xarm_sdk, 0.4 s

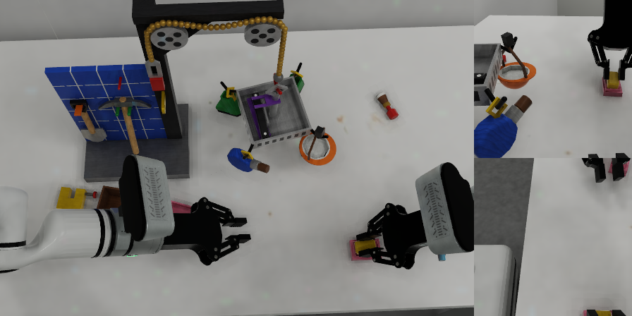R 281 -147 34, 1 57 -82, 100 -1 0, 17. L 307 38 54, 12 -81 -57, -99 -15 0, 18. Camera 102 53 794, 39 -2 -92, -6 -100 0
right.set_servo_cartesian([280.7, -147.4, 34.2, 179.7, -34.7, 89.4])
right.set_gripper_position(231)
left.set_servo_cartesian([307.1, 38.3, 54.5, -179.8, -55.2, -81.8])
left.set_gripper_position(240)

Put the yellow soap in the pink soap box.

right.set_servo_cartesian([279.9, -147.9, 30.0, 179.7, -34.5, 89.6])
right.set_gripper_position(22)
left.set_servo_cartesian([307.3, 38.4, 54.4, -179.8, -55.2, -81.7])
left.set_gripper_position(232)
